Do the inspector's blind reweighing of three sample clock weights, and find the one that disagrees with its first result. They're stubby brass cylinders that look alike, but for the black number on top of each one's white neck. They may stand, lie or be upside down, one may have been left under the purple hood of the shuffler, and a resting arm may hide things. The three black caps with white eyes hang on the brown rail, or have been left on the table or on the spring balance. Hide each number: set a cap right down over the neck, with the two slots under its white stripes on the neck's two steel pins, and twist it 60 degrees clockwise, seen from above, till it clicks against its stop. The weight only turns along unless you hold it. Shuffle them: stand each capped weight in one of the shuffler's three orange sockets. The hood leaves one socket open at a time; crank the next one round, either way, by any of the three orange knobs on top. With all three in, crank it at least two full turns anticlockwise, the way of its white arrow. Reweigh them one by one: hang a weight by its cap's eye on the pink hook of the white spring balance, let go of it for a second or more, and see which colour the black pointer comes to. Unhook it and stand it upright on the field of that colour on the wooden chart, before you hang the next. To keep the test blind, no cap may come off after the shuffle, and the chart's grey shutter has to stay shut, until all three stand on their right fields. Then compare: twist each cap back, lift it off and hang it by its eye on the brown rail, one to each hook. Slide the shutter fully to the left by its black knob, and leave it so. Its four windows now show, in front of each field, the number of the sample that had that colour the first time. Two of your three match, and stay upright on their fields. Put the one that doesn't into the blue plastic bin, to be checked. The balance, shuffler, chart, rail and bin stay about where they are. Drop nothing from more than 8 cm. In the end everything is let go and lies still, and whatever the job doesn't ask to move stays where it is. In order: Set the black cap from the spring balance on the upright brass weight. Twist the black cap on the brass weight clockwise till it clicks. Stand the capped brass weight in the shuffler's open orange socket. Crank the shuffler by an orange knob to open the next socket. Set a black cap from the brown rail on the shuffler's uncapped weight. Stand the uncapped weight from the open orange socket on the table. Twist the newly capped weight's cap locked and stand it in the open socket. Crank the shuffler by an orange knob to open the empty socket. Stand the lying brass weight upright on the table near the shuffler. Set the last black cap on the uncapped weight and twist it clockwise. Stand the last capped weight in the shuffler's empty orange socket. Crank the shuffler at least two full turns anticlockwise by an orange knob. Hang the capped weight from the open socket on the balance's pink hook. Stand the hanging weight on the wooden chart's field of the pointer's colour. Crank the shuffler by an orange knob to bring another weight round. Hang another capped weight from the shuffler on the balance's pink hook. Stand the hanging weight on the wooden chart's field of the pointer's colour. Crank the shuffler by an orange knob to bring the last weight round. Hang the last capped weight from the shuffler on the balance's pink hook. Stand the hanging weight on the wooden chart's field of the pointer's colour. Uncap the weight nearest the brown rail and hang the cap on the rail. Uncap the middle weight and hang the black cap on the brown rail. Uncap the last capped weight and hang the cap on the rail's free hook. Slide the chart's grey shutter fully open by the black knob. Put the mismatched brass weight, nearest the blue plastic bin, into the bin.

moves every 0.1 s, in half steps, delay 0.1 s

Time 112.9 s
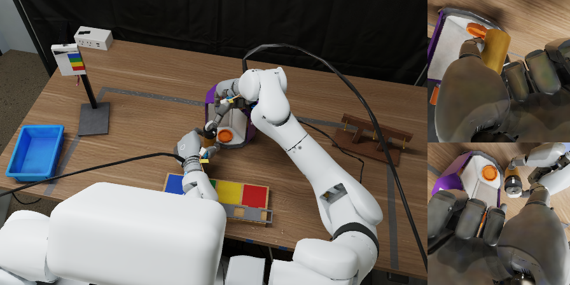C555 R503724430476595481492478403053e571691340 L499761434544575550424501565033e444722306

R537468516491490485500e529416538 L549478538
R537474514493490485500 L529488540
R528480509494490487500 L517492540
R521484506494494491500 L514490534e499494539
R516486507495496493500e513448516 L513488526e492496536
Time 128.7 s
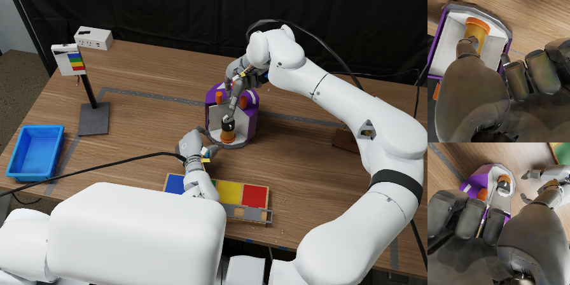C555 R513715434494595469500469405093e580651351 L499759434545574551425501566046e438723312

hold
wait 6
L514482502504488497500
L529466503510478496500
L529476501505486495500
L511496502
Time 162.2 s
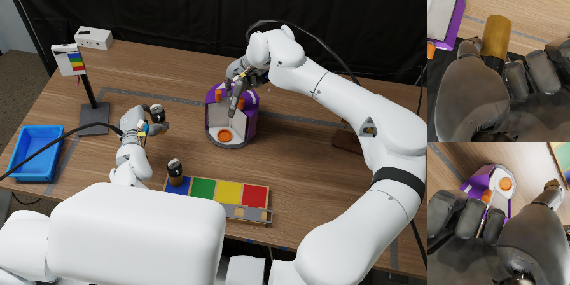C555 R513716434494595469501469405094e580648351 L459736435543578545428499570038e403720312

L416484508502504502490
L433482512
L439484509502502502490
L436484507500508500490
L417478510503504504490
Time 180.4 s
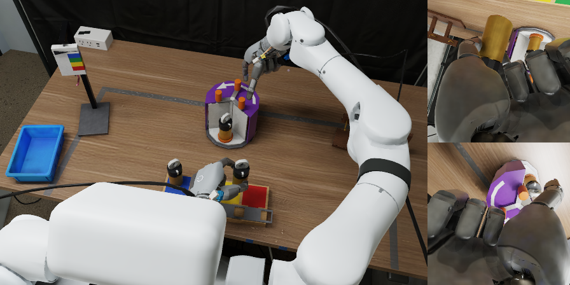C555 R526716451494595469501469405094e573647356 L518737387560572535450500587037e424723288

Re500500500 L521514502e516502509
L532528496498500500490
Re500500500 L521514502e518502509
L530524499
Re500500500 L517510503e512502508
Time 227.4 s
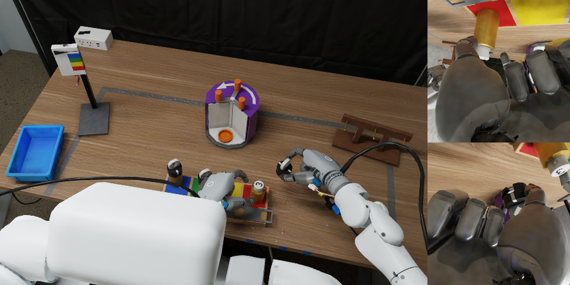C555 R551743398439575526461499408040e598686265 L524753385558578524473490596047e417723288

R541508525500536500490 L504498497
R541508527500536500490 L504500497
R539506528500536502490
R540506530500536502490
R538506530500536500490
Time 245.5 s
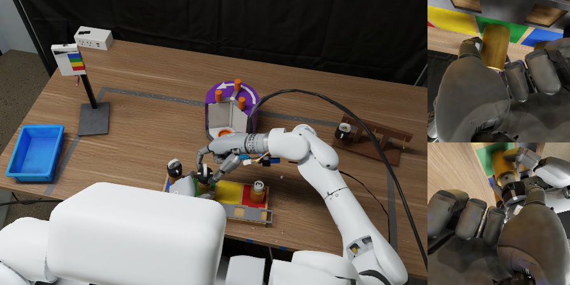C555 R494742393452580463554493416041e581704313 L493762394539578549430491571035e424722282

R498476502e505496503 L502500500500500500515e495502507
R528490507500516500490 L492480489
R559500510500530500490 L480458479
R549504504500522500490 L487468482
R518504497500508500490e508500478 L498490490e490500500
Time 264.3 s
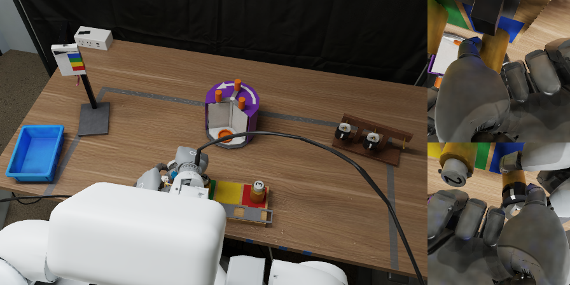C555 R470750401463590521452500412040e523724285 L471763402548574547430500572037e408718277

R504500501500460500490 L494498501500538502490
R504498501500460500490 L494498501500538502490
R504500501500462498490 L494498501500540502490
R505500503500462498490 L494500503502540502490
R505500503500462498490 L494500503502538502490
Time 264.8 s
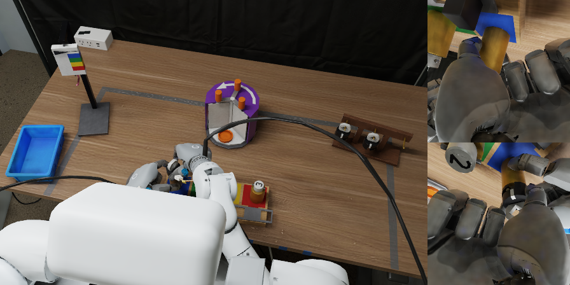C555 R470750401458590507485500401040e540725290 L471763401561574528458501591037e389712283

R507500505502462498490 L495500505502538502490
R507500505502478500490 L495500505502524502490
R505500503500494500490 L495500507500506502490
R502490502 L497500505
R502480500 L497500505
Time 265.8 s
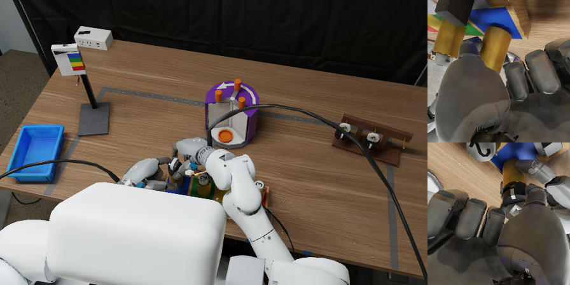C555 R472748401458591497504498400040e549723297 L472762401566573515478500598037e379706290

R492470501 L490508504
R494474501 L492506503
R498488502
R498492502
R498494502
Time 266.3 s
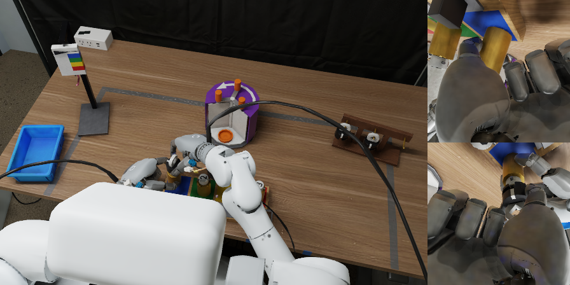C555 R471743401457590497505499400040e549723299 L471763402565574515477500597036e379706290

R498494502
R498494502
R498494502
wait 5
R500486500 L507500493
R500470500 L514500485
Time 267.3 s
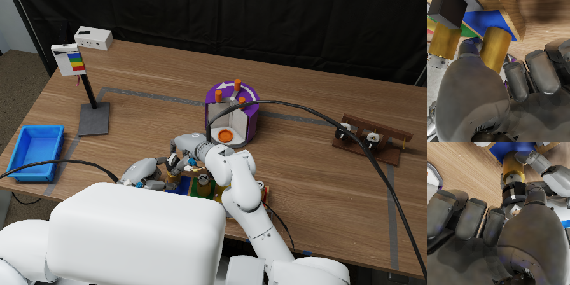C555 R471742401457590497505500400040e549723298 L471763402565574516477500597036e379706290

R529478503502508500490 L512502488
R560494504502516500490 L508502490
R577510501500520500490 L503502495
R549508500500512500490 L501502496
R549508500498512500490e527496483 L502502498
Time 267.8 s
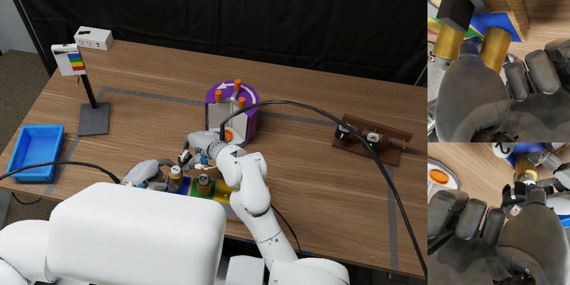C555 R481739402457590502496500400040e551723295 L472763400565574516477499597036e380707290

R563506501498516500490e531496478 L502502498
R578508503500520498490 L502502498
R549506500500512500490
R549508500500512500490
R563508501500516500490
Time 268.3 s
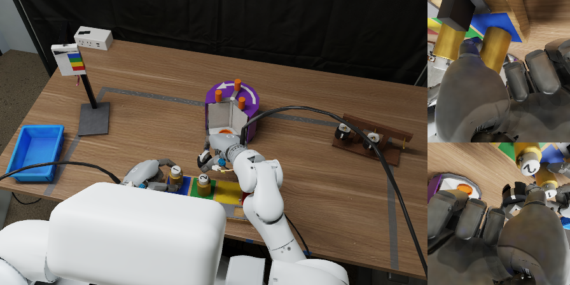C555 R494740402458590507483500401040e556722290 L472763400565574516477499597036e380707290

R577510501500520500490
R551508499500512498490
R548508498498512498490
R563506499498516500490
R579508500500520500490
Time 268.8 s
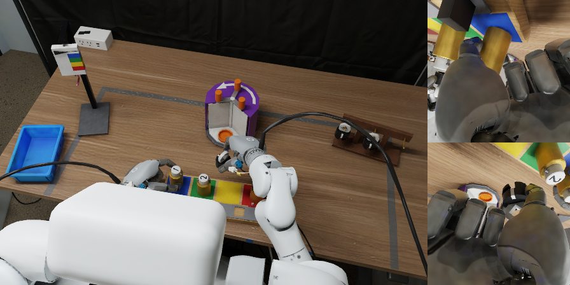C555 R508741403459590512471500404040e558722284 L472763400565574516477499597036e380707290

R551506501500512500490
R549508500498512500490e516494485
R563508499500516500490
R577508501500520498490
R548508498498512500490
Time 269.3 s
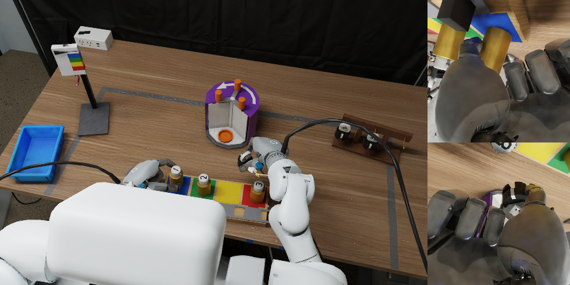C555 R523742404461590518458500409040e561721279 L472763400565574516477500597036e380707290

R549506500500512500490
R563508501500516500490
R577510501500518500490
R551508499498512498490
R552510497498514498490
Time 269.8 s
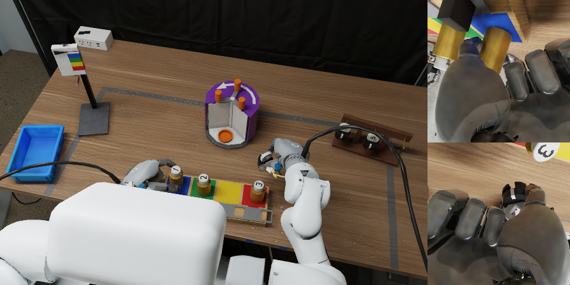C555 R537743404463590523447500415040e562720276 L472763400565574516477500597036e380707290

R563508499500516500490
R577510501500520500490
R551510499498512500490
R549508500498512500490
R563508501500516500490
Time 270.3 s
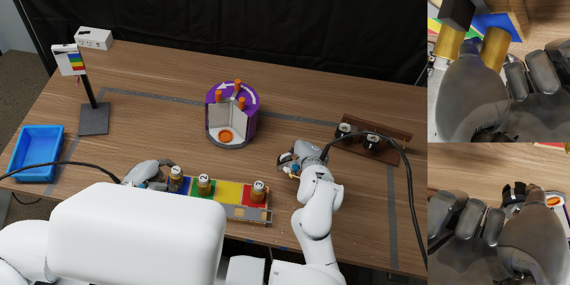C555 R551744405467590527437500422040e563720274 L472763400565574516477500597036e380707290

R577510501500520500490
R550510497498512500490
R549508500498512500490
R563508501498516500490
R577508501500520500490
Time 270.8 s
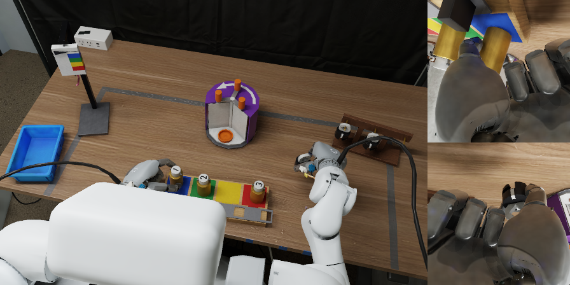C555 R565746405470590531428499431040e563720274 L472763400565574516477500597036e380707290

R551504501500514500490
R549506500500512500490e513496504
R563506501500516500490e514496508
R580508502500520498490
R551504503500512500490
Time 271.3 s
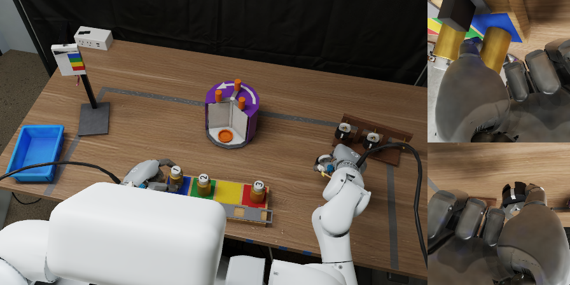C555 R580747405474590535419499442040e565719275 L472763400565574516477500597036e380707290

R551504501500512500490
R563506501500516500490
R577508501498520500490
R551504501500514500490
R551502503500512500490
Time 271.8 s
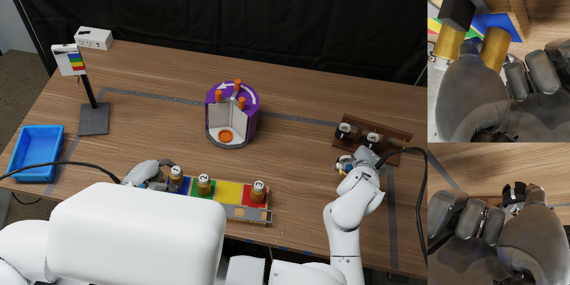C555 R594748406479590537412499453040e566719279 L472763400565574516477500597036e380707290

R563506501500516500490
R579506500500520500490
R549504502500512500490
R549504502500512500490
R563506503500516500490
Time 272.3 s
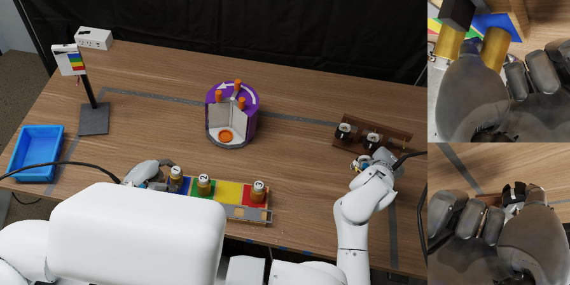C555 R608749406483590540407499464040e567719283 L472763400565574516477500597036e380707290

R580506502500520500490
R551502501500514500490
R551502501500514500490
R559506502500516500490
R565506501500516500490e519490525
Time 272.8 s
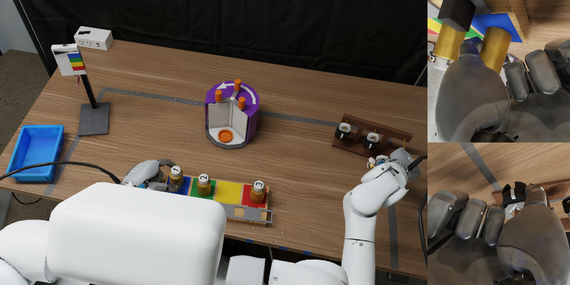C555 R622750407489590542403499476040e568718289 L472763400565574516477500597036e380707290

R551504501500512500490e518490519
R540502509498508498490
R529504517
R523502518500504500490
R519504515
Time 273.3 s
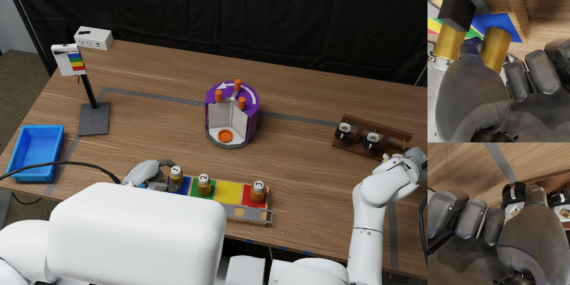C555 R633751409492590542401499485040e571716294 L472763400565574516477500597036e380707290

R514504512
R512504510500502500490
R512502510
R510502510
R510504510500502500490
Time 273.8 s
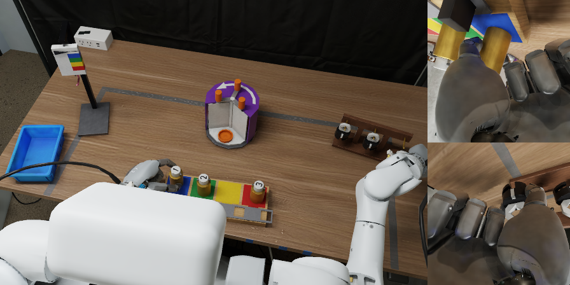C555 R636751412493590543401499487040e571715298 L472763400565574516477500597036e380707290

R507504507
R502504502
hold
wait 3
R499502504496500501490 L500500500500500500517
R500500510492500503490 L500500500500500500517
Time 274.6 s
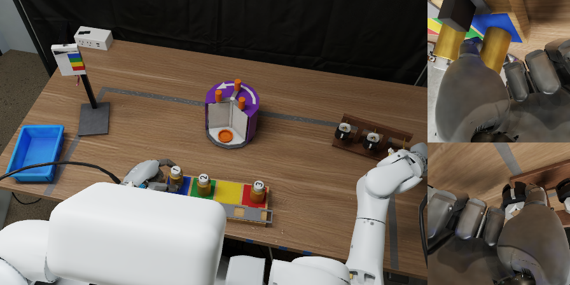C555 R637752413493590542401499488040e572714301 L472763400565574516477500597036e379706289

R506496525 L483482495500500500514
R516492534 L464460494
R513502530 L455448496
R511508527 L453446496
R510508525 L453446484496510511500
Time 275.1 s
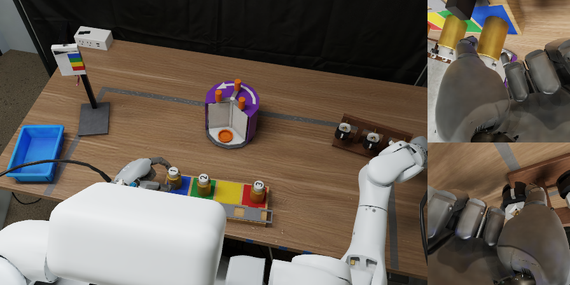C555 R639753419493591540401497488040e573712307 L466757398566574515477501597047e375701287

R508506525 L455444473487518520500
R505500515 L469456487493512516500
R501506506 L481464485495514515500
R498514502 L482472467486518523500
R498512500 L496476464484522527500
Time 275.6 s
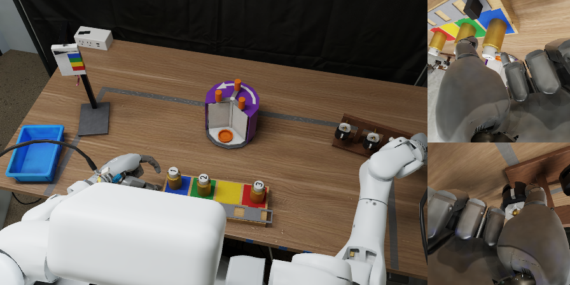C555 R641754422493591540401497488040e573710311 L459749390555583498489510599047e365688288

R500504500 L515486461486522525500
L536504463487520520500
L551518469491516516500
L554524470492514514500
L535512482495510507500
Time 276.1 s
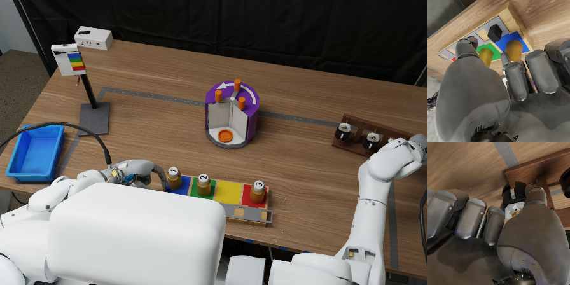C555 R641755422493591540401497488040e573711311 L464751380536591478502523597047e361682302

L530508489497508505500
L527512489497506507500
L530512487497508505500
L527508491497506505500
L520506497
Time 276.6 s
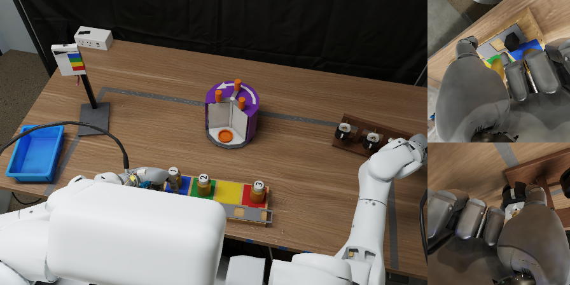C555 R641755422493591540401497488040e573711311 L471755375529591471507528596047e363686311

L520502497500504502500
L515502495
L514502498498502500500
L514502498498502502500
L512502500500502502500
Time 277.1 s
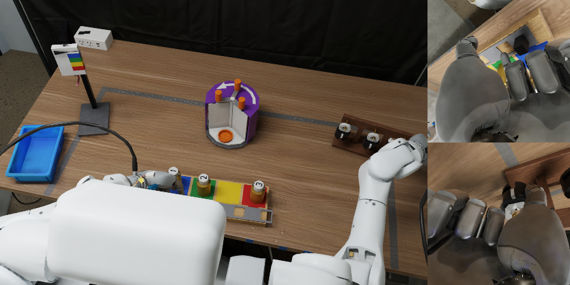C555 R641755422493591540401497488040e573711311 L474757373526591469509530595047e366690314

L510500500
L505498503
L501498506
L499496508
L499496508
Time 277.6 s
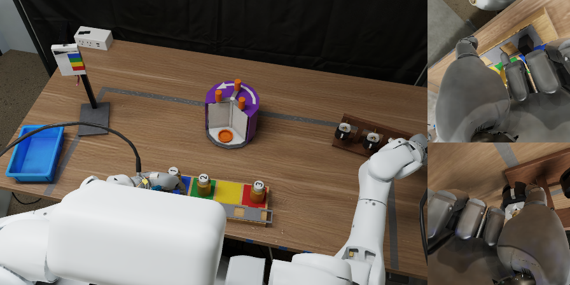C555 R641755422493591540401497488040e573711311 L476758372525591468510531595047e367691315

L499498506
hold
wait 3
R500500500500500500518 L495520505
R500500500500500500518 L489540508
R502474487500500500515 L478534502
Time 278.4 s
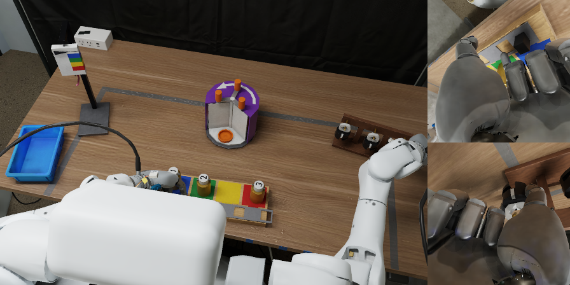C555 R641755422492591540401497488045e573711311 L475760375525592470509529595047e367691315

R506444477 L473514499
R513424471 L468502504
R513446481 L478502502
R496454478506486497500 L472504503
R476450468508474499500 L462504503
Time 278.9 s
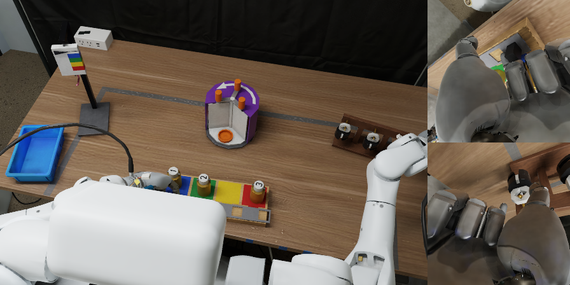C555 R640745418490591540401496485052e577710306 L470762375526591469509530595047e364687313

R491460469506482497500 L466504504
R491462469506482497500 L476504502
R478462467506474499500 L484502499e499502484
R493470471504482499500 L487502498e501508482
R495480472504486499500 L489502498
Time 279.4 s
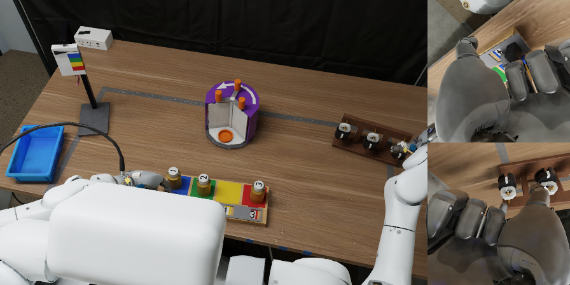C555 R634736411481589541407497464052e580710292 L464762376525592469509529595047e362683310

R485486474506480499500 L489502498
R487488472506482497500 L489504498
R501492480504492497500 L494504499
R500496486504492497500 L496504499e504512489
R494498487504490499500 L497502496e506514487
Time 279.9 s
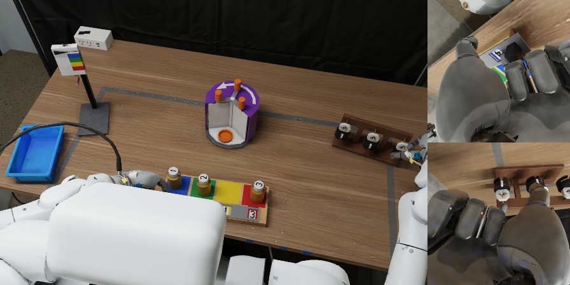C555 R630734406475588541413498451052e581710283 L463762377525592469509529595047e362683309

R495500485502492500500 L499502496
R498500486502492500500 L499502496
R496500489502490500500 L499502496
R498502486502492498500
R500502488502494498500
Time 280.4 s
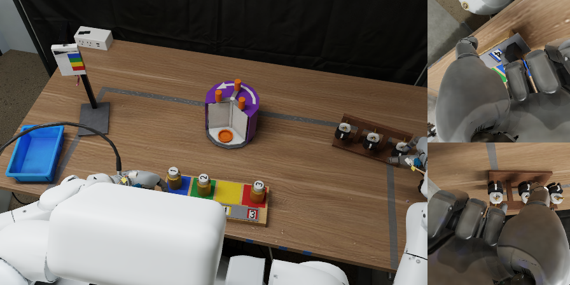C555 R627734403471587540418498443052e581710279 L462763376525592469509530595047e362684307

R501500494
R504498497
R504496499
R504496499
R504496501
R504498501
R504498501
hold
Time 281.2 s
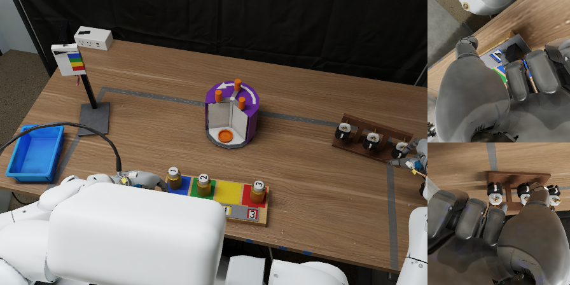C555 R627734402470587540419499442052e581710278 L462763376525592469509530595047e362684307

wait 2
L496500501500500500507
L492500501500500500507
L492500503
L495500505
L516468499
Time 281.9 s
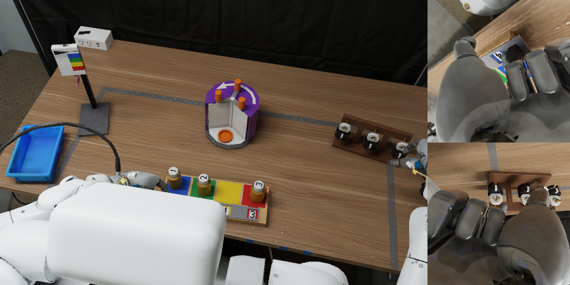C555 R627735402470587540419499442052e581710278 L462763376525591468510530595053e362683307

L537436493
L512434510506500499500
L474450527510500496500
L447466536510498500500e487476460
L453470547514496500500e495494462
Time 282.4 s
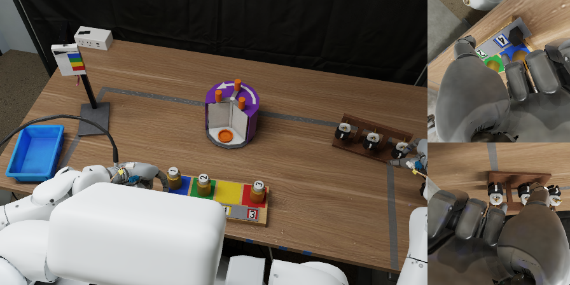C555 R627735402470587540419499442052e581710278 L461752378526592471509528596053e360681306

L466468561518494497500
L472470562518494497500
L493474564522494496500
L509480565524492496500
L518484556522494496500
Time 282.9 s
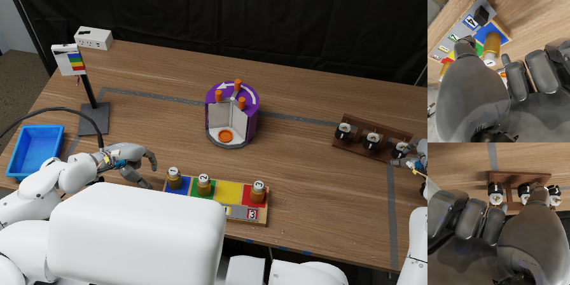C555 R627734402470587540419499442052e581710278 L455745392528595488505511599053e360681302

L512490532512498498500
L523500514506498497500
L530506511506498499500
L535506504
L533502502504502497500
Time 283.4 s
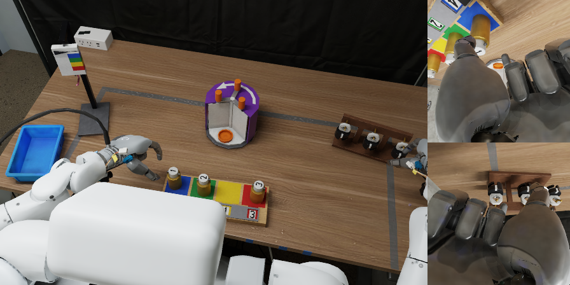C555 R627734402470587540419499442052e581710278 L459745399529596497502503600053e362685306

L527500505
L523500504504500497500
L519500505
L519502503
L517500505502498500500
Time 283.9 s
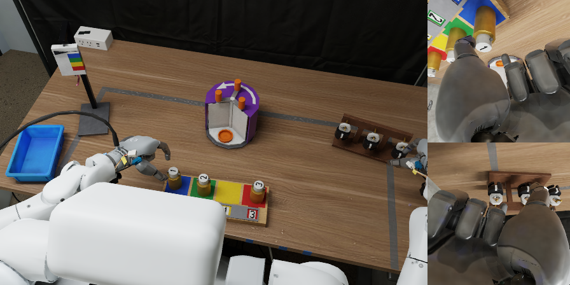C555 R627734402470587540419499442052e581710278 L465746400530595499502500600053e364688309

L515500504
L512498500
L508496501
L504496501
L504496501
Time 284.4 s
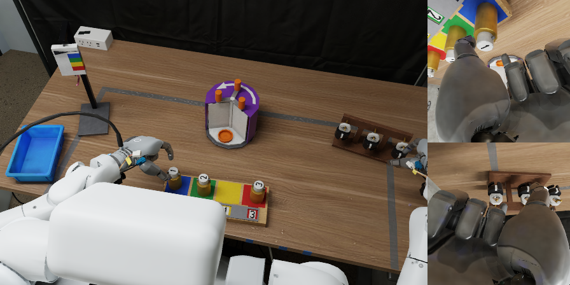C555 R627734402470587540419499442052e581710278 L466747400530595500501500600053e366690310

L502496502
L502496502
L502496500
L502496500
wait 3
L504518499
L508534497
L509542492
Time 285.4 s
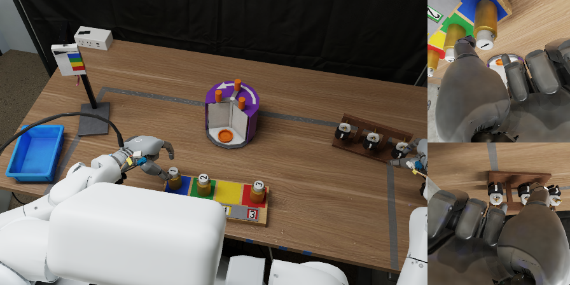C555 R627734402470587540419499442052e581710278 L467748401530595501501499600053e366691310

L507534493
L506526497
L506522499
L506518499
L506518497
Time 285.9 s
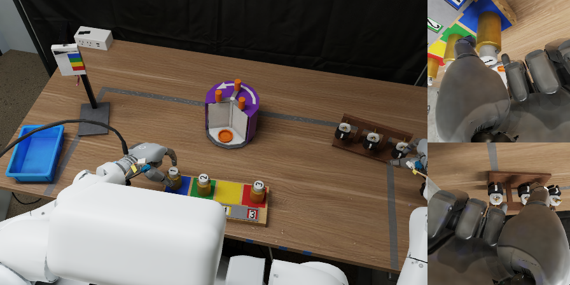C555 R627734402470587540419499442052e581710278 L469755400530595500501499600053e368694310

L506518499
L506518499
L504512499
L502506498
hold
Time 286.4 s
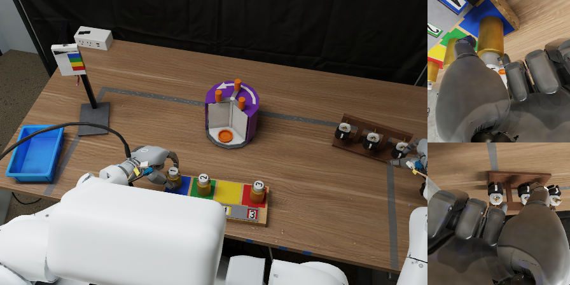C555 R627734402470587540419499442052e581710278 L470758400530595500501500600053e369696310

hold
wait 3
L500502500500500500460
L500502500502500500460
L500502500500500500465
L500500498500500500465
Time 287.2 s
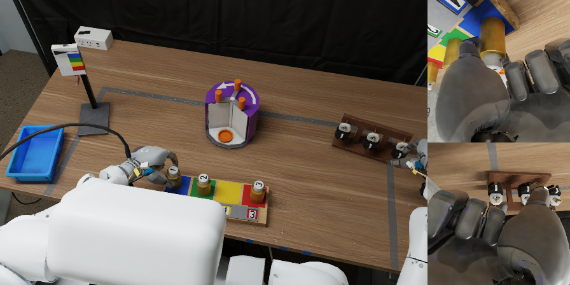C555 R627734402470587540419499442052e581710278 L470758400530595501501499600038e369696310

L500500498500500500465
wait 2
L500478500
L500456500
L471460511
L443476520
